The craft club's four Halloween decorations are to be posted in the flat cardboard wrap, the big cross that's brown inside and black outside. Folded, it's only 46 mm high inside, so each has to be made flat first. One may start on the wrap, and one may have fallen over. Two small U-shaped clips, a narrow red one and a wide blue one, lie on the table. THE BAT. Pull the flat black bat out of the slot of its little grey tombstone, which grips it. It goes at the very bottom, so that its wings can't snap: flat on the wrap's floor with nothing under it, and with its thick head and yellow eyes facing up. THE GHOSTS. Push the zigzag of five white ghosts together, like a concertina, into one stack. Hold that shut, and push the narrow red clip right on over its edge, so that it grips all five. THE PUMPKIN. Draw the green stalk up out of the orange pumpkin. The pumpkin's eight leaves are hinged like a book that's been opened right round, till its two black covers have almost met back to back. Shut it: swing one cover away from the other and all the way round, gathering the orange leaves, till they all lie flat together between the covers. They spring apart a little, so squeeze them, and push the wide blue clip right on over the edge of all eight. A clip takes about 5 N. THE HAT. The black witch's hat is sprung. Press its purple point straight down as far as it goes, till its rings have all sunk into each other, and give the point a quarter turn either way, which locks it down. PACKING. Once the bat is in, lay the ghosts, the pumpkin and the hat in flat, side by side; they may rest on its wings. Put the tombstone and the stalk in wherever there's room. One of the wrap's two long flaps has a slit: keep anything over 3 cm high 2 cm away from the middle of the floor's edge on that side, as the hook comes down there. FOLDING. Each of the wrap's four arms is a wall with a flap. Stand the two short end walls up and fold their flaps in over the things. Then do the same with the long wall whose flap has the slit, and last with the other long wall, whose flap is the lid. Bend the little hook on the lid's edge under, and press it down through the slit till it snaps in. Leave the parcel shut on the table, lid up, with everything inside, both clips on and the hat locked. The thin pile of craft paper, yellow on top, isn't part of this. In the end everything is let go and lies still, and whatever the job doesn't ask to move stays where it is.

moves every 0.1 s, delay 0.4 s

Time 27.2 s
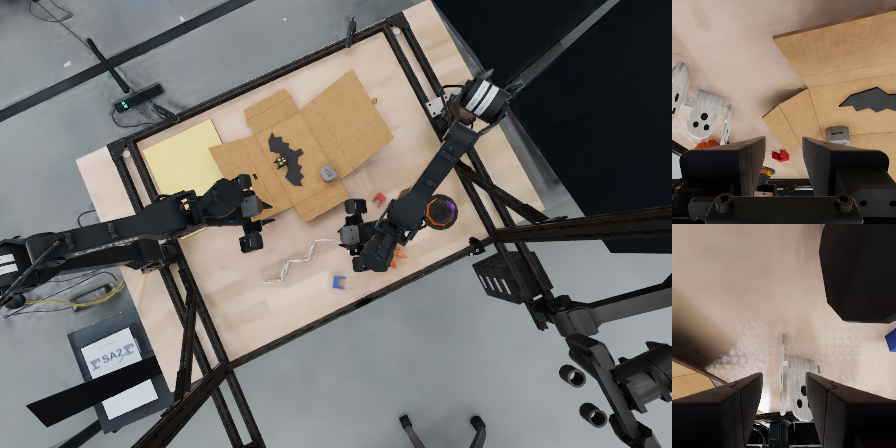C585 R502704258437577492513500401031 L457693268561579511477504597030

L480510453501505499500
L479509460501504498500
L480508466502504498500
L482507473501504498500
L484505479501504497500
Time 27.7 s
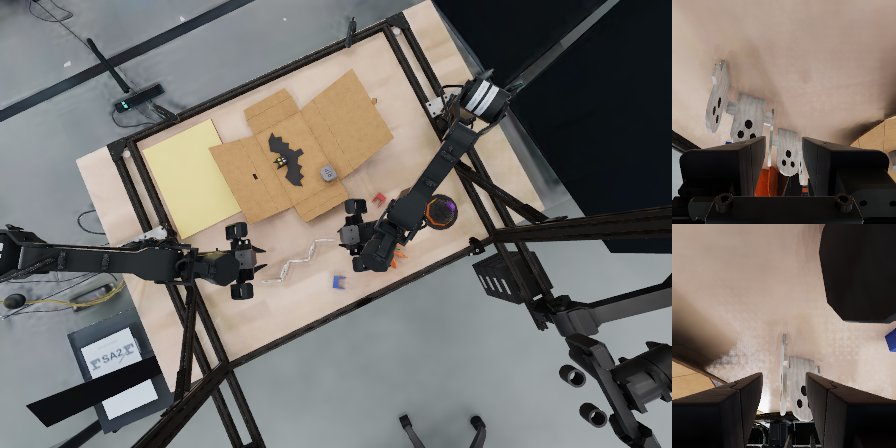C585 R502704258437577492513500401031 L449699240560580507487502599030

L488504486500502498500
L493502492
L498500497
hold
hold
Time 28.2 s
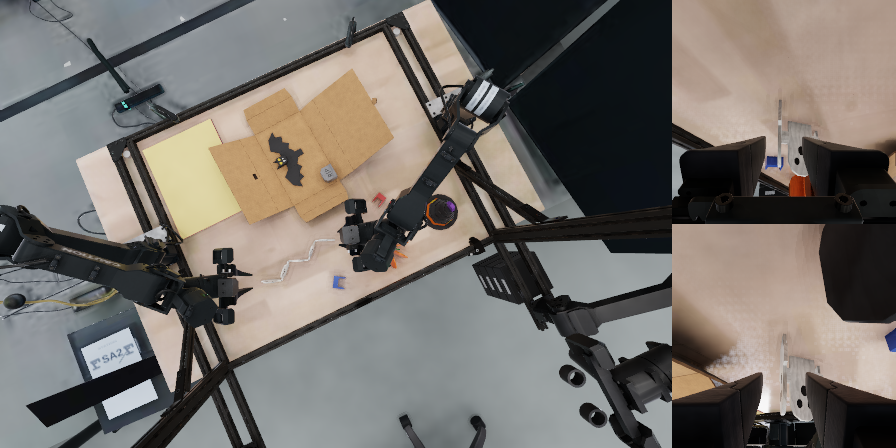C585 R502704258437577492513500401031 L441702228563577505493500600030

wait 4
R496504500 L504504500
R493509500 L508509500
R491510500500499500500 L509510500
R491510500 L509511501
R492510499 L509511501
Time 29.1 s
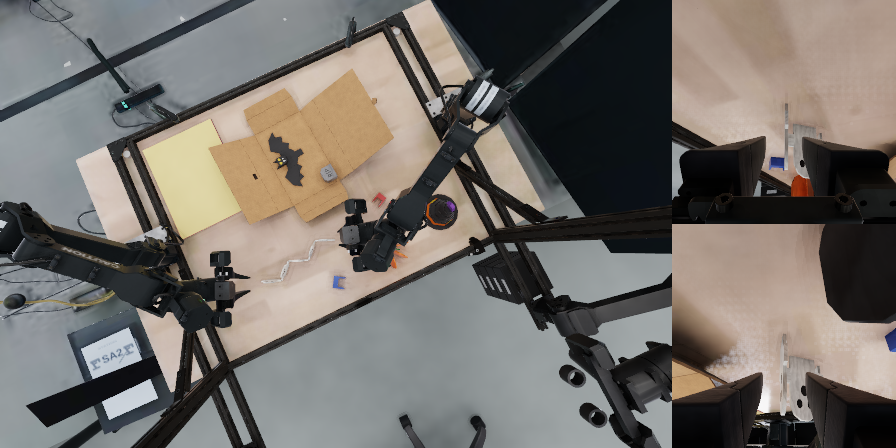C585 R502705258437577492513500401031 L441703227564577505492500600030

R494508499 L507510501
R493509499 L508510500
R491510499 L508511501
R493507499 L507508501
R497502499500499500484 L506509501
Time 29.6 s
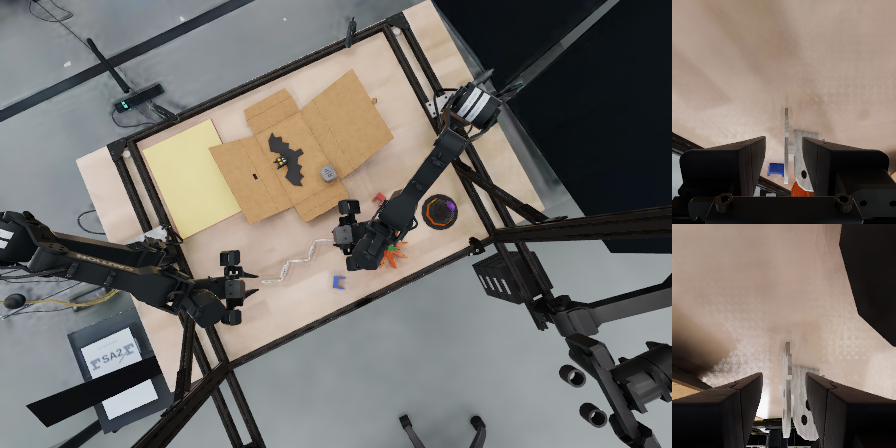C585 R497710259437577492513500401031 L445708227564577505492500600030

R499500499500500500484 L508511501
R500501500500500500490 L506508501
L502503500500500499485
L500501500500500500485
L500501500500500500491
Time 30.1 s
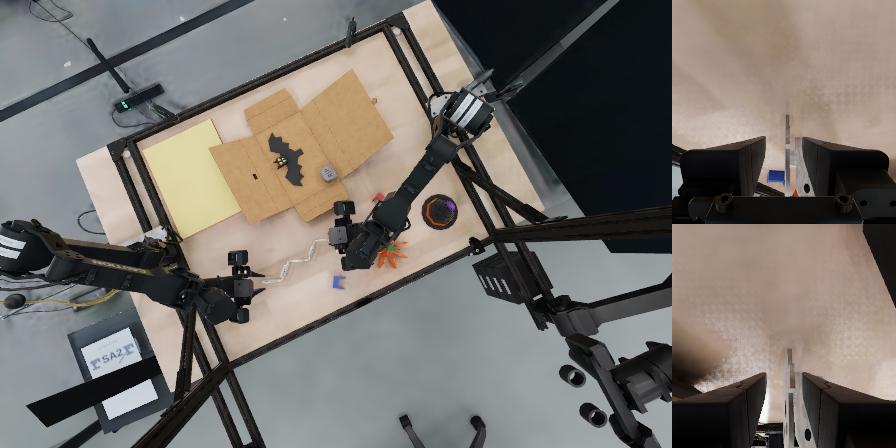C585 R495712258437577491514500401016 L449712227563577505492500600030

hold
hold
hold
R500500500500500500485 L500500500500500500484
R500500500500500500485 L500500500500500500484
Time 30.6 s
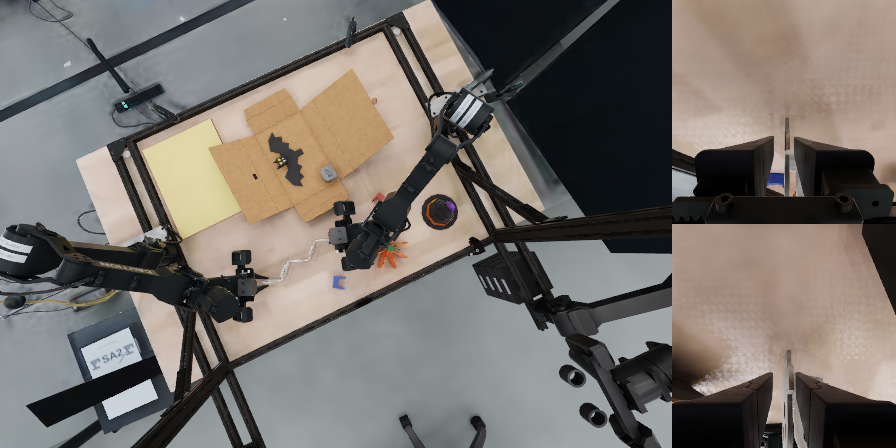C585 R495713258437577491514500401015 L450713227564577504492501600016

R500500500500500500494 L500500500500500500494
hold
hold
hold
R495499502500499500498 L505499499500499500498
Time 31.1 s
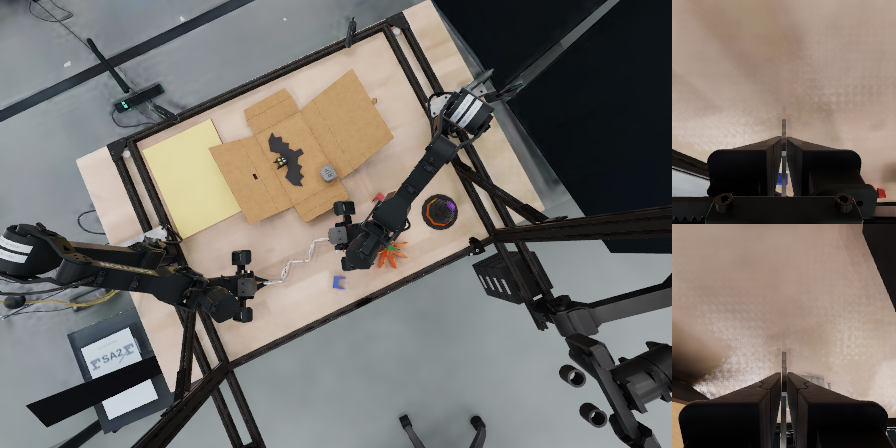C585 R495713258437577491514500401003 L450713228564577504492501600003

R491498504 L511498498500497500498
R490498505500498500498 L513498498500497500498
R490499503 L513498499500497500498
R489500503500497500498 L514498500500497499498
R489499502 L513499500500497500498
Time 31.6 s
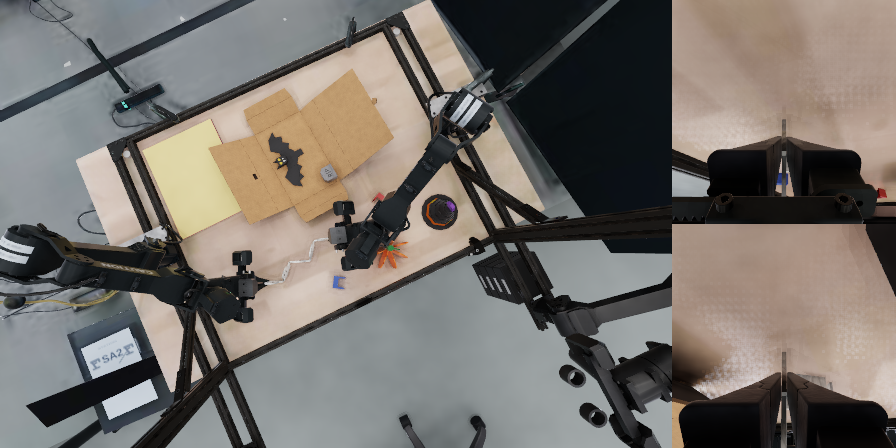C585 R493713259437577491515500401003 L452713227564577505492500600003

R490500501500498500498 L513500502500497500498
R489499499500498501498 L514499503500496500498
R490500499 L512499503500497500498
R491499498500498500498 L512499505500497499498
R490499497500497500498 L513499506500497499498
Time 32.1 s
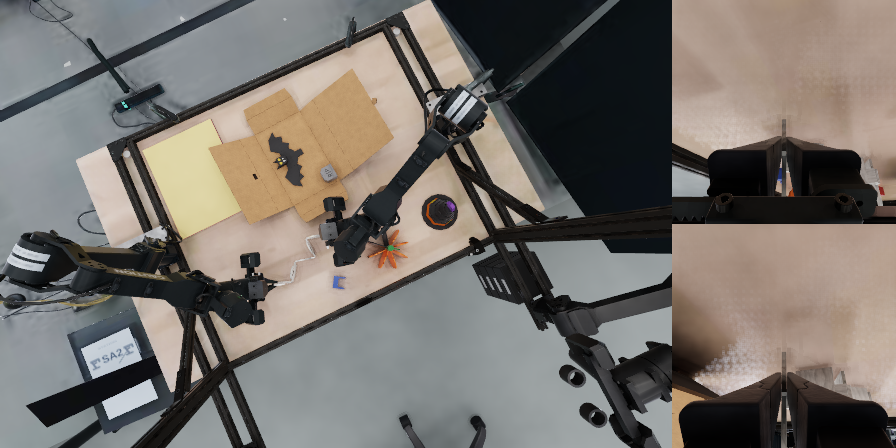C585 R488712260438577489518500402003 L458713227564577509487500599003

R491499497 L512499506500497500498
R492500496500498500497 L512499507500497500498
R492499494 L512499509500496499498
R492499494500498500497 L510499508500497499498
R493499494 L508499508500497500498
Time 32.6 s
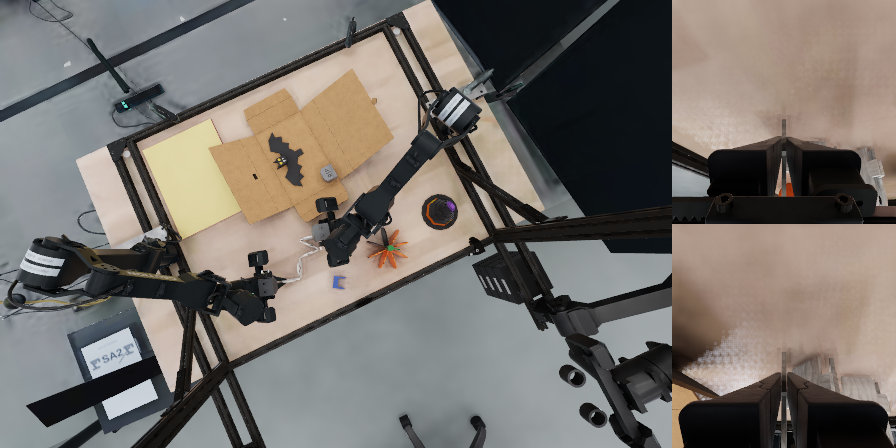C585 R483712259438577486522500402003 L464713229563577512481500598003

R494499493500497501497 L509499510500497500498
R495499493 L508499510500497500498
R496499492 L506499511500497500498
R497499490500498500497 L507499512500497499498
R498500492 L506499511500497499498
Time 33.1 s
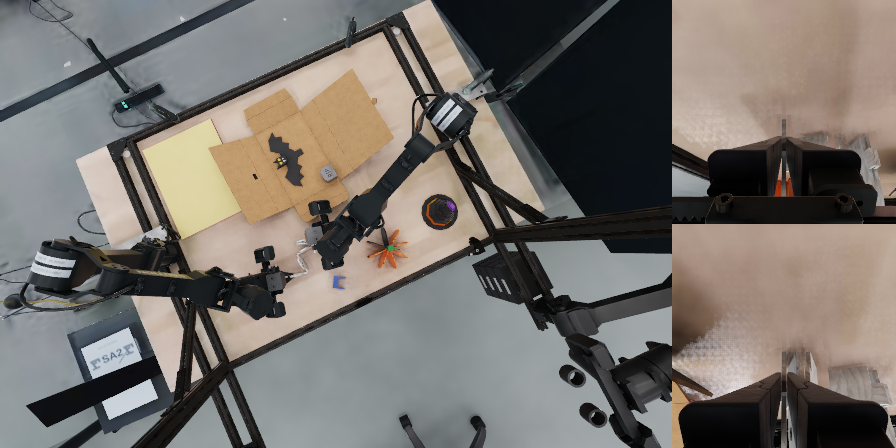C585 R480712257438577485524500403003 L469713233563577515476500597003

R499499492500498500497 L504500511500497500498
R499499490500497500497 L503499513499496500498
R500499491 L502499511
R500500496 L501500505
hold
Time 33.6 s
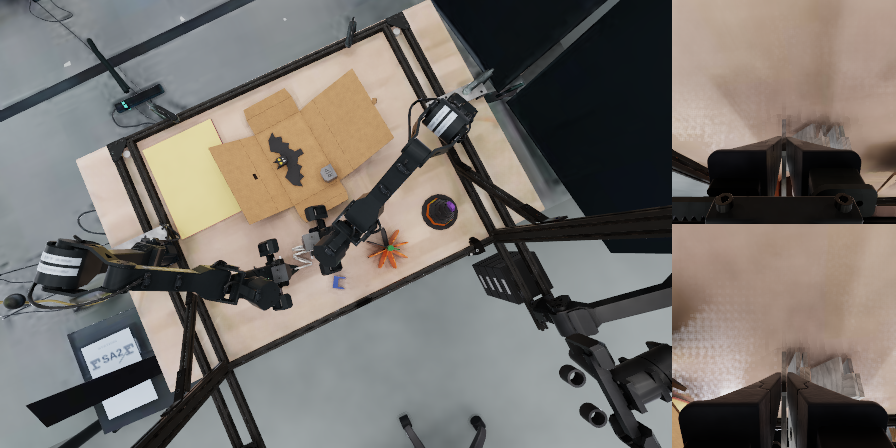C585 R478712253439577483528500404003 L472712239562576519471500596003

L500499500500500500514
L500499500500500500506
hold
hold
hold
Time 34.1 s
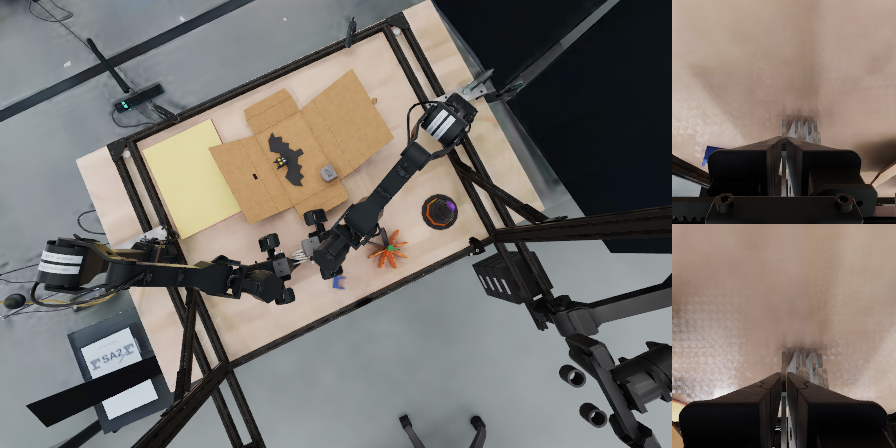C585 R479712250440577481530500405003 L472712242562576520469500595005

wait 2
L495500498
L489499496
L491499497
L491499498
L488499497
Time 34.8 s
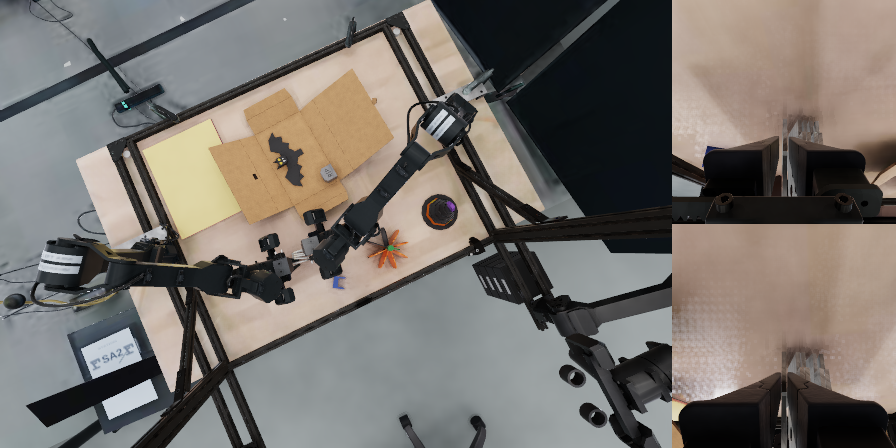C585 R478712251439577481530500405003 L472712241562576520469501595007

L491500497
L496500502502501496517
L498498504503502491517
L498498506503502489529
L498497505503502488520
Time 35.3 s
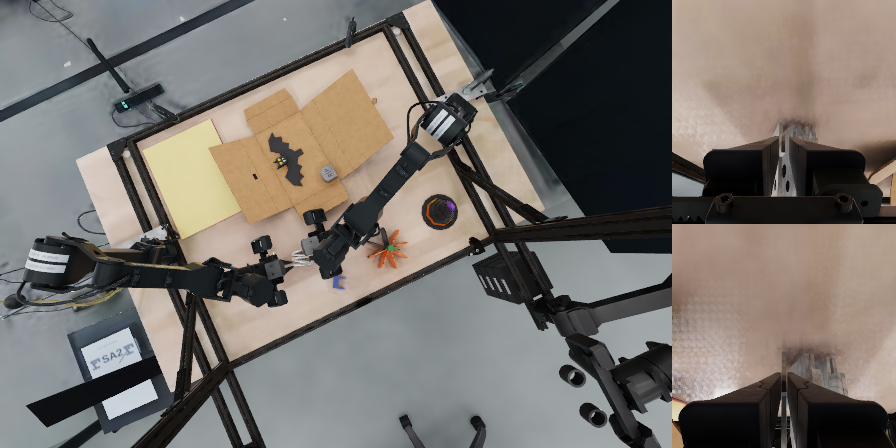C585 R478712251439577481530500405003 L467712240562576520469501595007

L498498506503502489529
L498498506504502489519
R500501500500500500514 L499498505504502489528
R500500500500500500506 L499498504504502489519
R506500502 L500498504502502493513
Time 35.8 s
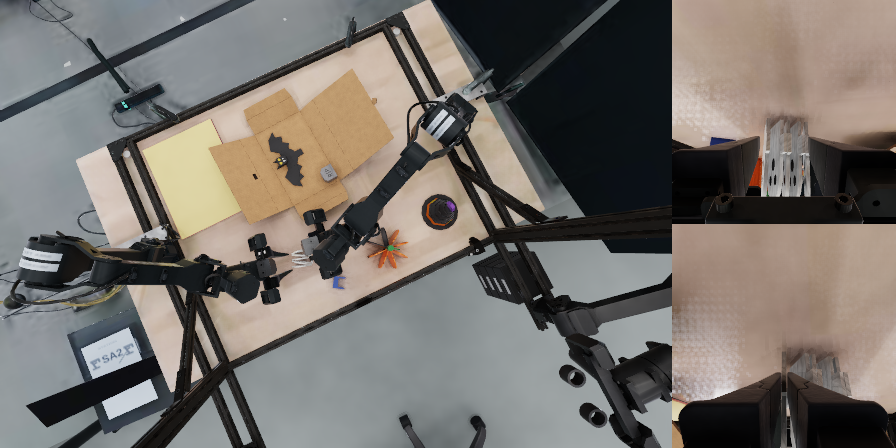C585 R478712251439577481530500405003 L466711242573565521472501596045

R512499504 L502500504501501497500
R510499502 L502501502
R507499501 L506500501
R507499502 L510500502
R508499503 L512499503
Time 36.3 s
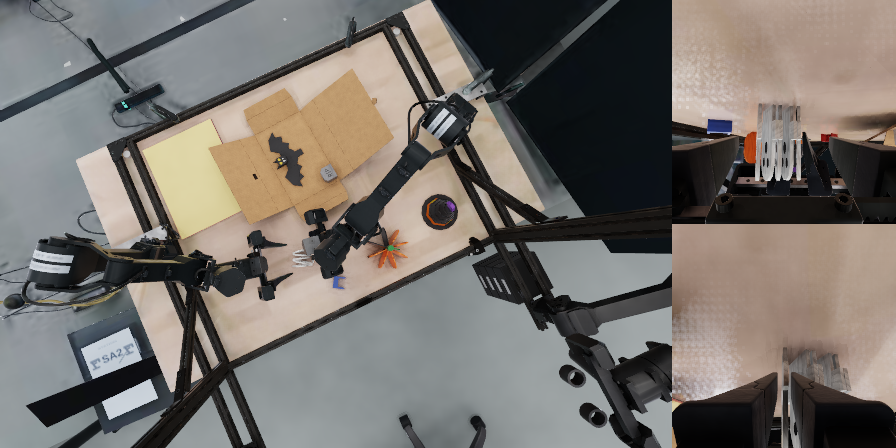C585 R481712251440577481530501405008 L466709245584550521475501597079

R506498502 L509500502
R503499501 L508500502
L508500502
L508500502
L508501501
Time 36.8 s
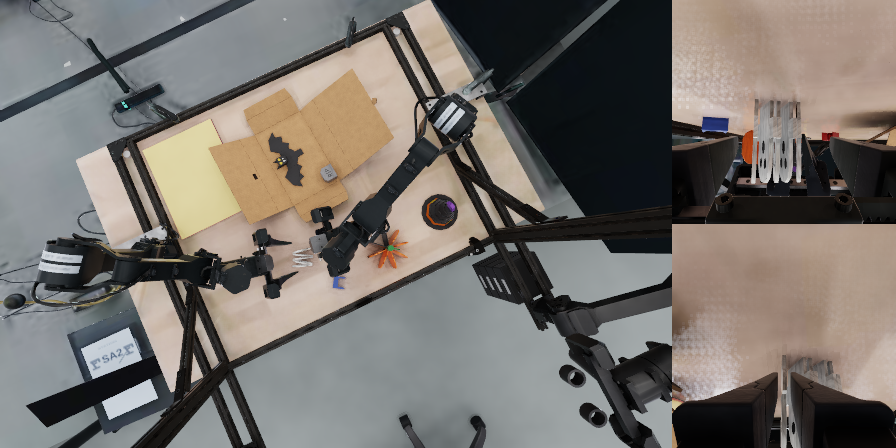C585 R484711252439577481530501405008 L470709245584550521475501597079

L507500501
L506500502500500499500
L504501501
L502500500500500500460
L501500500500500500460
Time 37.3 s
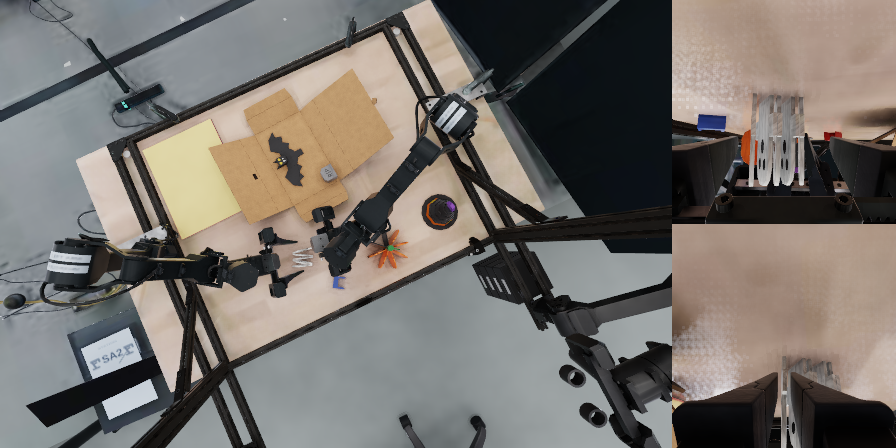C585 R484711252439577481530501405008 L475709246584550521475501597079

L500500500500500500460
L500500500500500500460
L500501500500500500465
L500500500500501500481
L500500500500500500483
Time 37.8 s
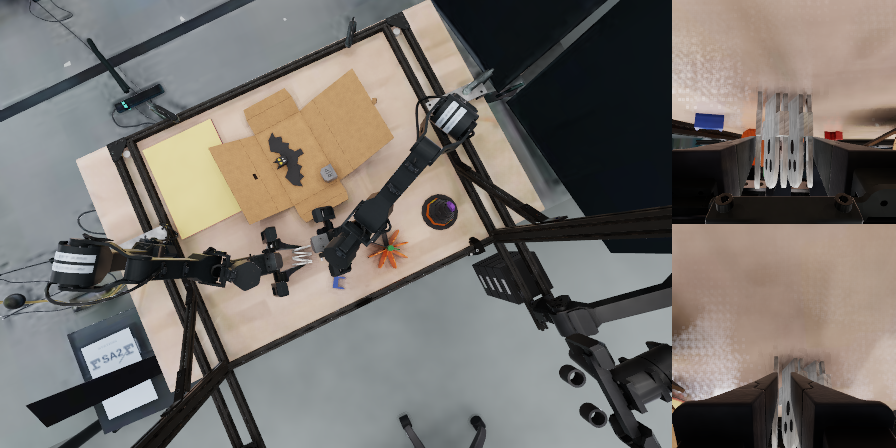C585 R484711252439577481530501405008 L476709247584549521475501597036

L500500500500500500482
L500500499500500500482
hold
hold
R500497500
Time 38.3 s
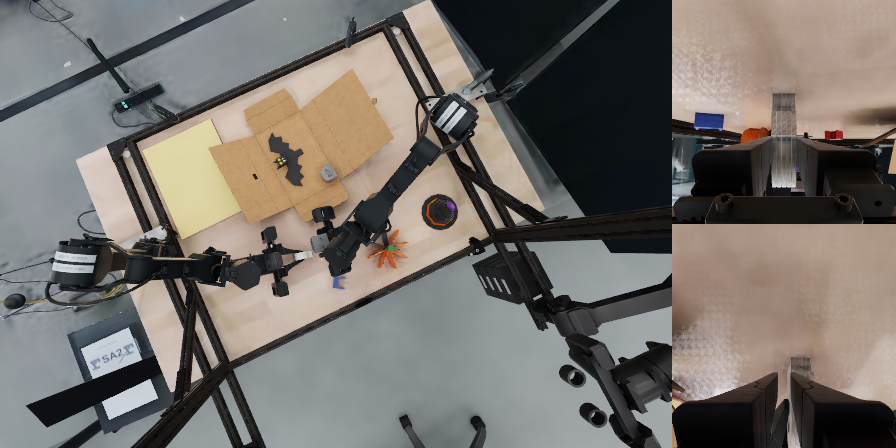C585 R484711252439577481530501405008 L476709247584550521475501597018

R500496500
R500494500
R500495500
R500495500
R500495500
R500495500
R500495500
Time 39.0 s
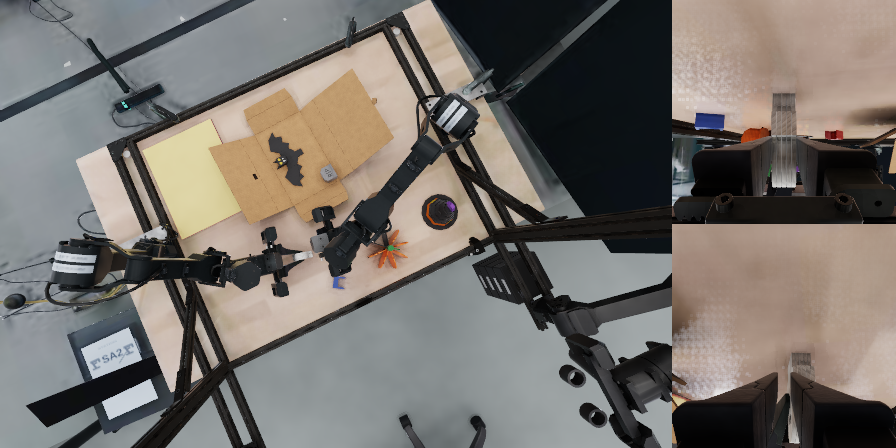C585 R484710252439577481530501405008 L476709247584550521475501597018

R500495500
R500495500
R500496500
R500497500
hold
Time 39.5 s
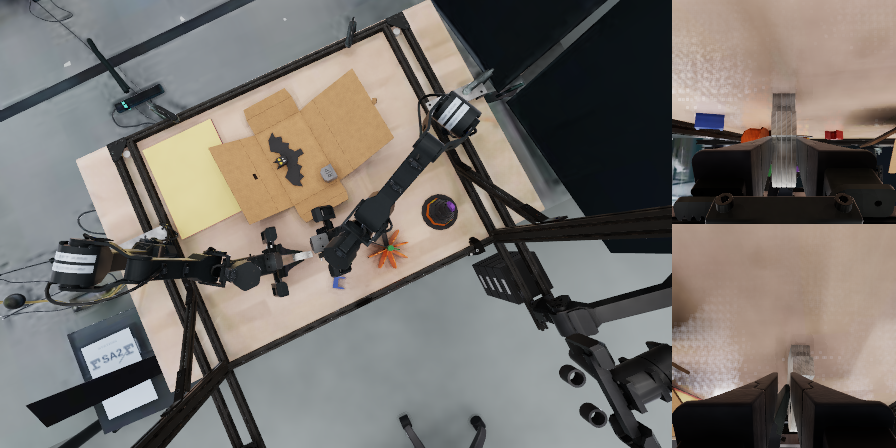C585 R484707252439577481530501405008 L476709247584550521475501597018

R500500500500500500540
R500500500500500500540
R500500500500500500530
R500500500500500500510
R500500500
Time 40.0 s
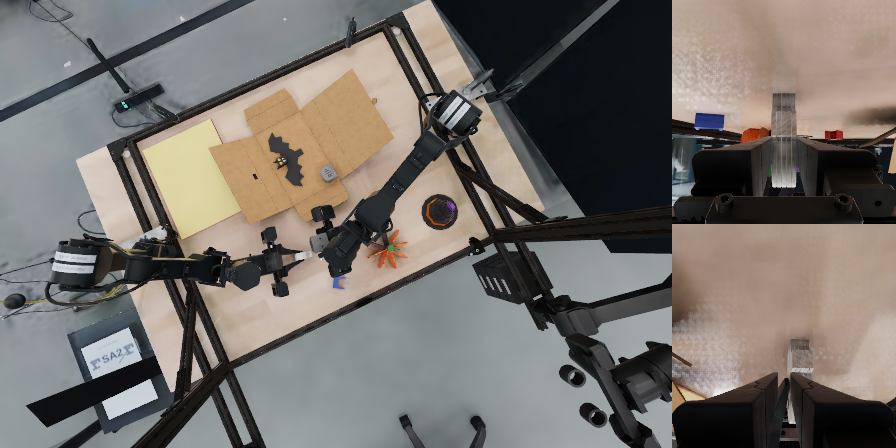C585 R484706252439577481530501405014 L476709247584550521475501597018

hold
hold
hold
hold
hold
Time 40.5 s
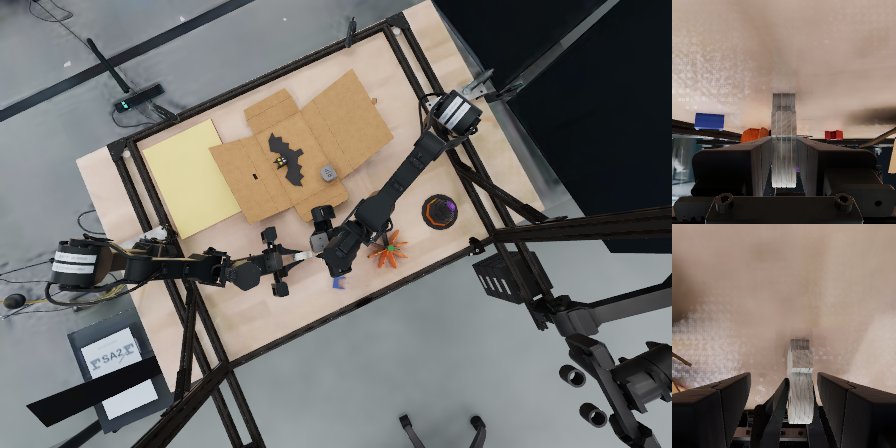C585 R484706252439577481530500405049 L476709247584550521475501597018

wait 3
R502500501
R508498506501497499500
R517498512502494498500
R525496518503491497500
R532497525504489496500
R539499529504486495500
R544501533504485495500
R547505535504485496500
R549507535503484496500
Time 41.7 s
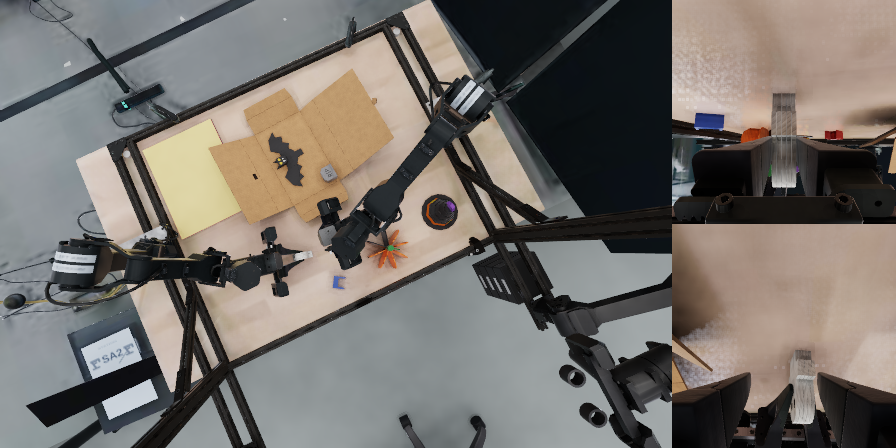C585 R494704259444580477540502409049 L476709247584550521475501597018

R548510535503484496500
R546512533502486496500
R541513530501487497500
R535513525501489497500
R526511519501492498500
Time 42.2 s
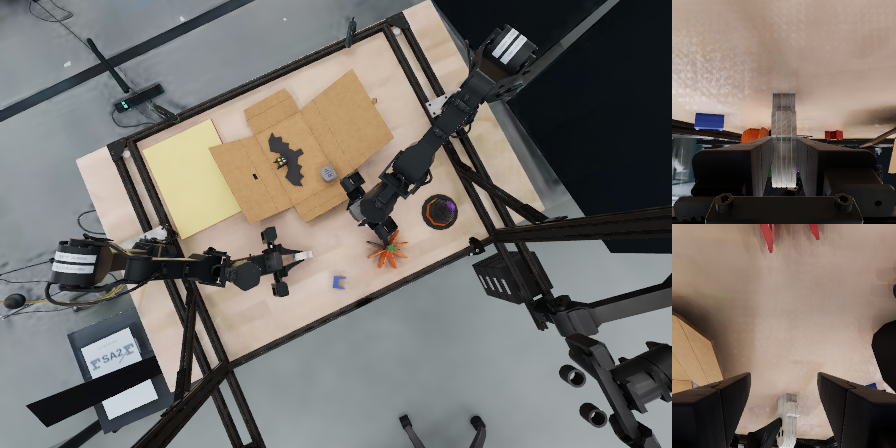C585 R517705277459585469563502423049 L476709247584550521475501597018

R516506511500495499500
R507502504
hold
hold
hold
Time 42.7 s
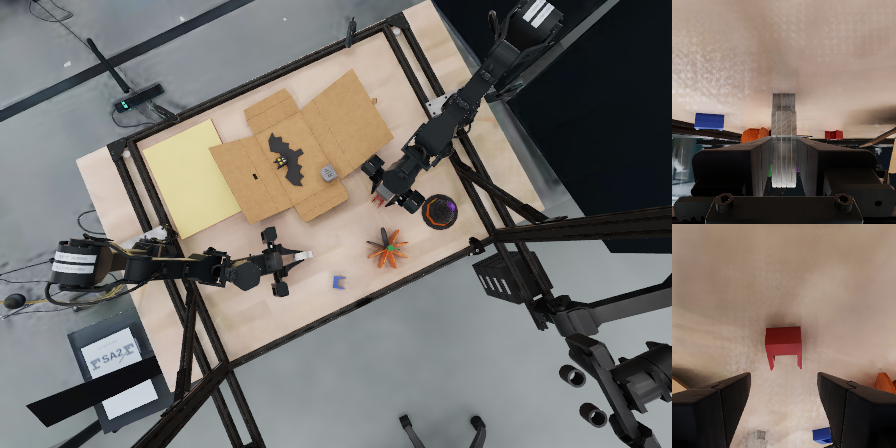C585 R532710289467587464575501433049 L476709247584550521475501597018

hold
R499506500
R498512500
R499512501
R501512501
R501514501
R501510500
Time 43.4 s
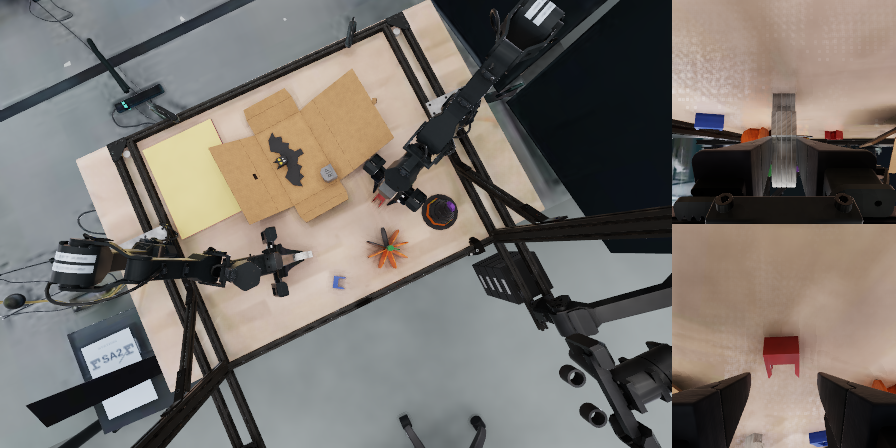C585 R532712289467587464575501434049 L476709247584550521475501597018

R501504500500500500490
R500501500500500500490
R500501501501500500493
hold
hold
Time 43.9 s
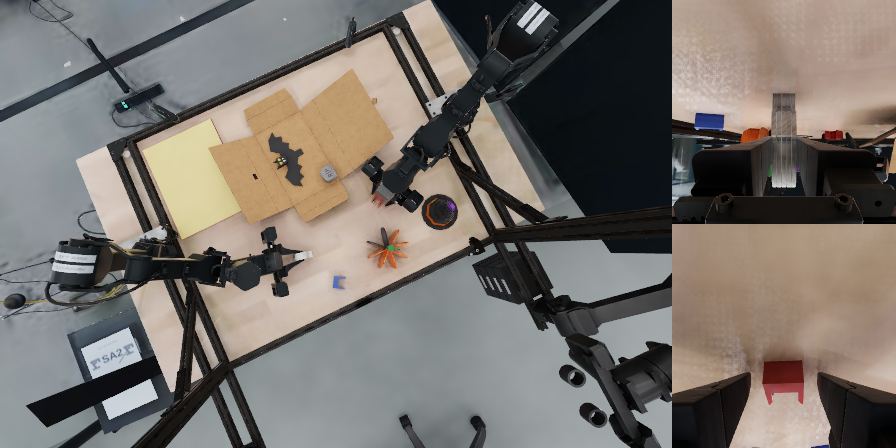C585 R532717289467587463575501434047 L476709247584550521475501597018

hold
R500500500500500500461
R500500500500500500461
R500500500500500500473
R500500500500500500473
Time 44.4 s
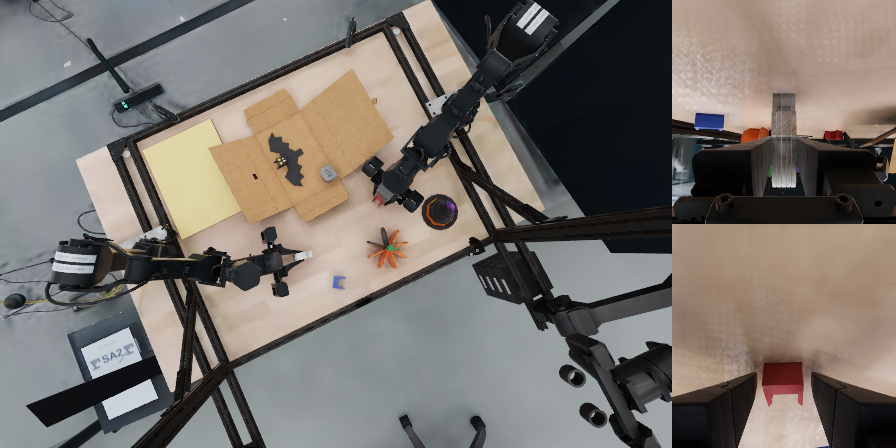C585 R532717289468587464575501434039 L476709247584550521475501597018

R500500500500500500473
R498485499 L502482504500501500490
R497471497500502500490 L503465508
R495475496500504500490 L504468509500502500490
R495487497500505500490 L504481508
R495493497500505500490 L504488508500502500490
R495493496499504500490 L504488508
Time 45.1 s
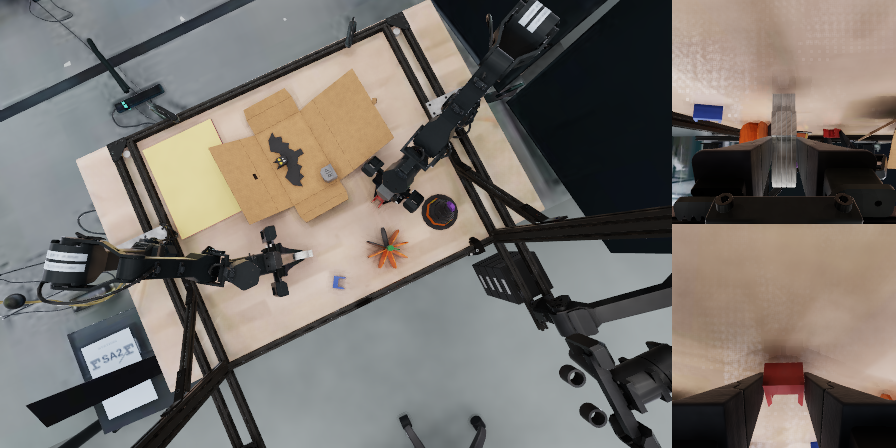C585 R531711288468588464575501434028 L476703248584550521475501597018

R495494496500504500490 L504488508500502500490
R495493496500504500490 L504488508500502500490
R495493496500504500490 L504488508
R496494497500504500490 L503489507500502499490
R495494497500504500490 L503488507
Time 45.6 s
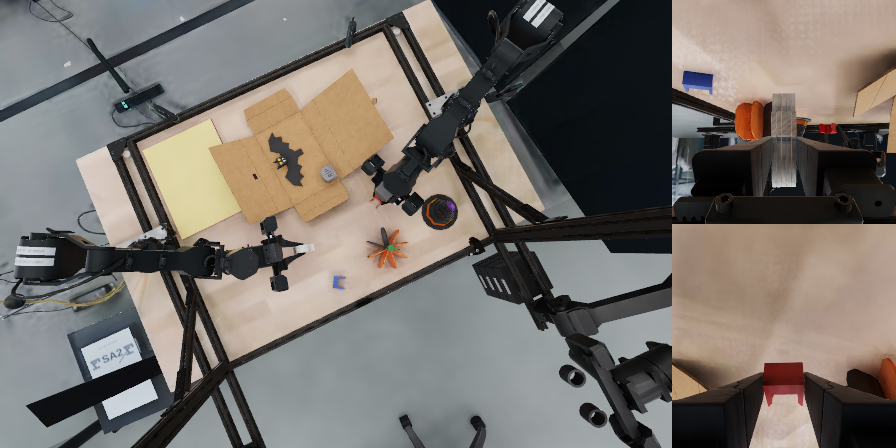C585 R529706286464587466570501428028 L478695252585550518478501598018

R495493496500505500490 L504488508501502500490
R494492496500505500490 L504488508
R495493496500505499490 L503488508500502500490
R495493496500504499490 L503487508
R495493496500504500490 L504487508500502500490
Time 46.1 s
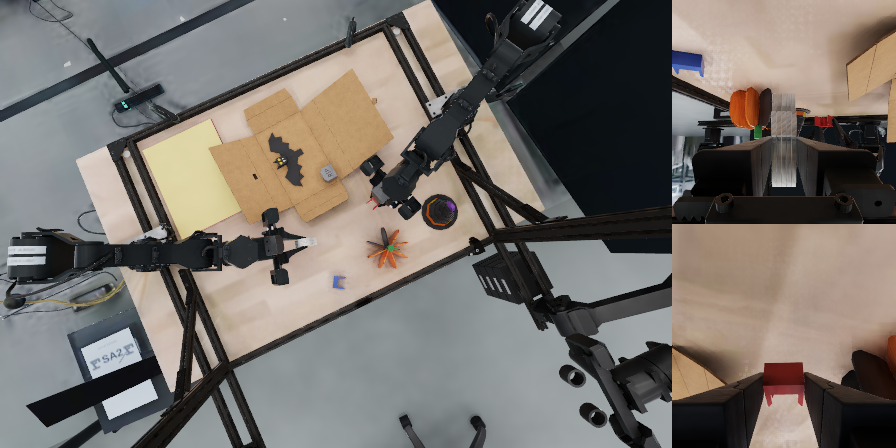C585 R526703284462587469564501423028 L480689256585549516481501598018

R494493496500505500490 L504488509
R495494496500504500490 L503489508501502500490
R495494496500504500490 L503488507
R495494497500505500490 L504488508
R494492496500505500490 L504487508500502500490
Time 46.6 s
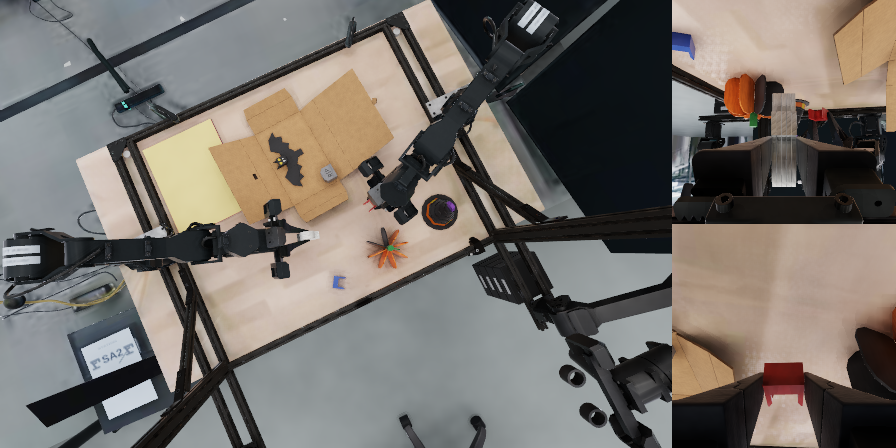C585 R524700282460587472558501418028 L482684261586550514483501599018

R495493496500505500490 L504487508
R495493496500504500490 L503488508
R495493496500505500490 L503488508500502500490
R495493496500505500490 L504488507
R495493496500504500490 L504489507
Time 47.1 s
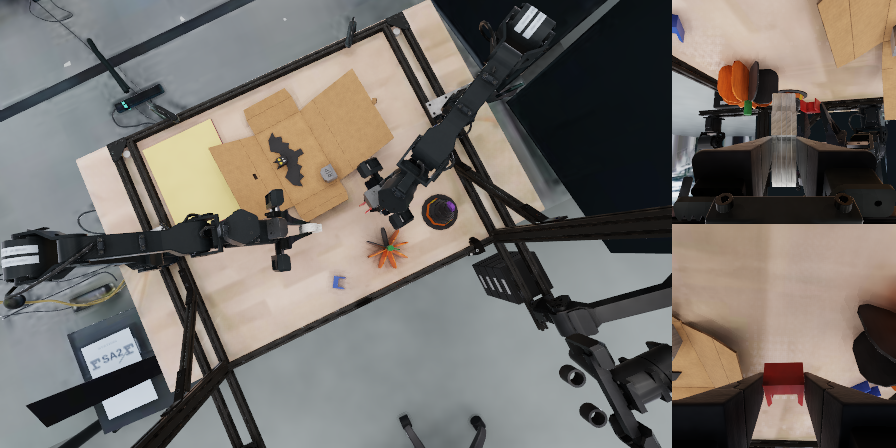C585 R521696280458587476551501414028 L484678265586550511486501599018

R494492496500505500490 L502494504
R492489494499506500490 L500498502
R491489494499507500490
R491489494500507500490
R492489495500507500490
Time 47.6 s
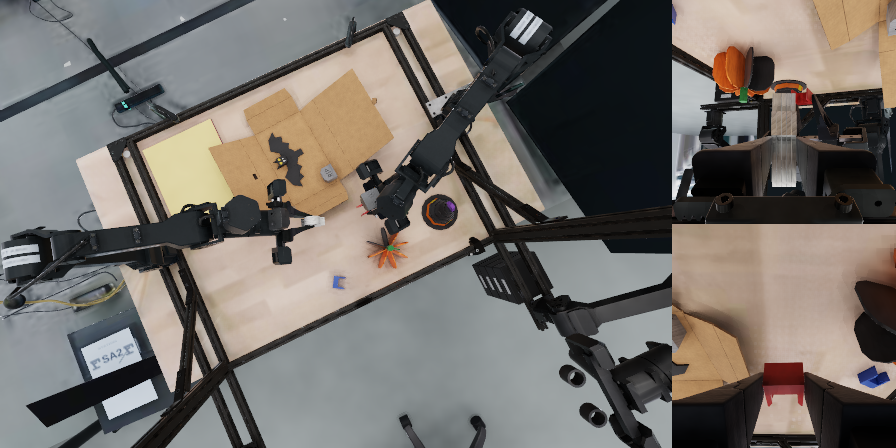C585 R519693278456587479545501411028 L486673269586549510488501599018

R495493497500505500490
R495493496500505500490
R494492495500506500490
R493489495500506500490
R493491495500506500490
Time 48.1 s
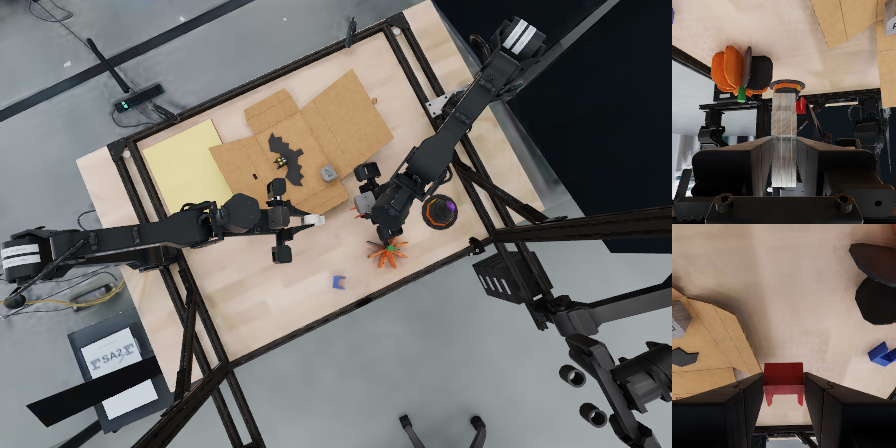C585 R515688275454587484534500406028 L486673268586550510488501599018

R494492496500505500490
R494493496500505500490
R496494497500503500490
R497495497500503500490
R496495497500503500490
